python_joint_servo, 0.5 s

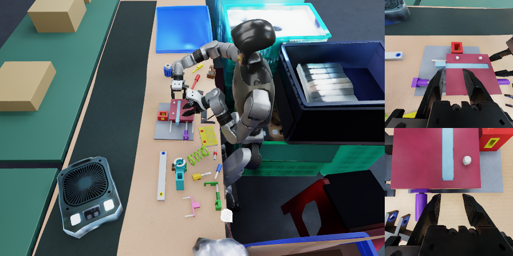R joints -48 -59 53 26 24 1 62, 283 -164 14, 5 56 -83, 100 -9 -1, 40. L joints -24 -2 -41 -29 -61 55 86, 259 -33 90, 79 -11 -60, -10 -99 4, 35. Camera 260 737 948, -3 -61 -79, -100 5 0
right.servo_j([-0.839, -1.022, 0.933, 0.462, 0.415, 0.012, 1.090])
right.gripper.move(0.040)
left.servo_j([-0.425, -0.027, -0.714, -0.508, -1.063, 0.952, 1.500])
left.gripper.move(0.035)

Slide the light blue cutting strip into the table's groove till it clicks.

right.servo_j([-0.874, -0.974, 0.945, 0.419, 0.406, 0.066, 1.071])
